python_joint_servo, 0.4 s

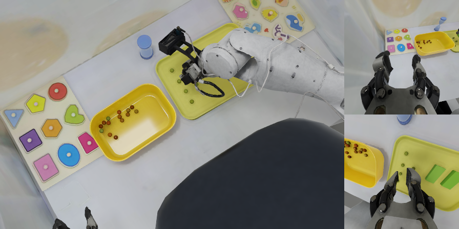R joints -56 -45 46 -103 -29 24 66, 420 -171 67, 29 29 -91, 26 -94 -22, 20. L joints 113 -4 -37 -139 19 48 50, 245 260 185, 92 -17 -34, -18 -98 0, 54. Camera 191 24 1025, 16 -10 -98, -55 -84 0
right.servo_j([-0.983, -0.786, 0.811, -1.793, -0.509, 0.421, 1.146])
right.gripper.move(0.020)
left.servo_j([1.969, -0.063, -0.642, -2.423, 0.336, 0.832, 0.873])
left.gripper.move(0.054)

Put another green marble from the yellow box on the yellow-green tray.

right.servo_j([-0.950, -0.912, 0.780, -1.839, -0.564, 0.631, 1.170])
right.gripper.move(0.013)
left.gripper.move(0.055)
